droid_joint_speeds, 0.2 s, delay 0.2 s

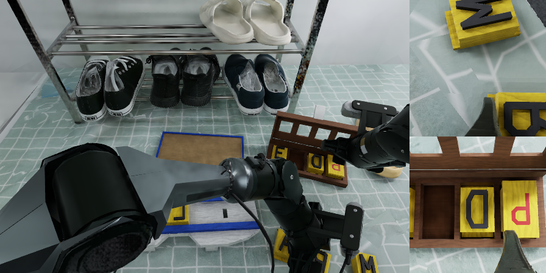R joints 14 87 -47 -30 30 55, 346 -278 94, 47 -16 -87, -32 -95 1, 39. L joints -57 124 -89 -45 45 87, 157 -179 30, -27 -51 -82, -88 48 -1, 58. Camera 2 35 527, 69 0 -72, -1 -100 0

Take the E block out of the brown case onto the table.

[0.00, 0.00, 0.00, 0.00, 0.00, 0.00, 0.59, 0.10, -0.22, 0.01, 0.15, 0.15, -0.19, 0.40]
